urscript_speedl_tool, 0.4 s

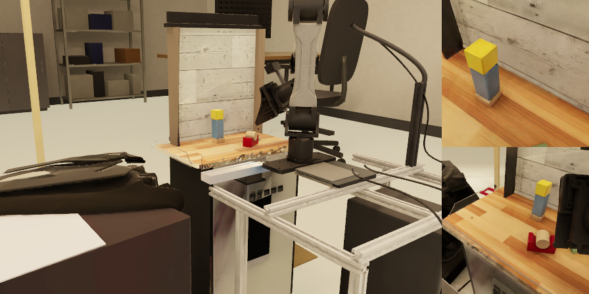R 129 253 1306, -82 49 30, 34 0 94, 52. Camera 324, 0 25 97, 100 -1 0

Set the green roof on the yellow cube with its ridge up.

speedl(in_tool([-0.037, 0.111, -0.006, 0.10, -0.26, -0.09]), a=5)
rq_move(73)
